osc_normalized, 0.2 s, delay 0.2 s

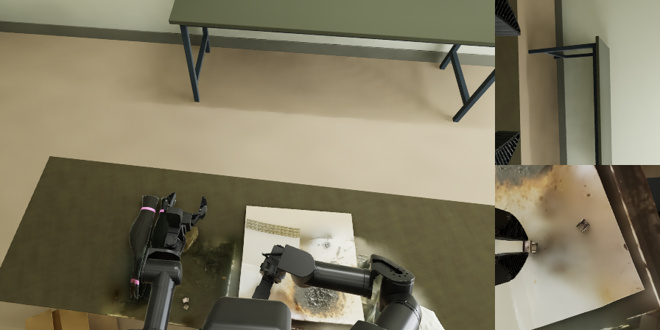R 295 -91 60, 0 -1 -100, 43 90 -1, 13. L 594 224 148, 96 -14 -26, -15 -99 -1, 105. Camera 27 4 1374, 50 0 -87, 0 -100 1

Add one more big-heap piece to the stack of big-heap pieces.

[-0.004, -0.001, -0.004, 0.000, 0.000, 0.000, 0.88, 0.000, 0.000, 0.000, 0.000, 0.000, 0.000, -1.00]
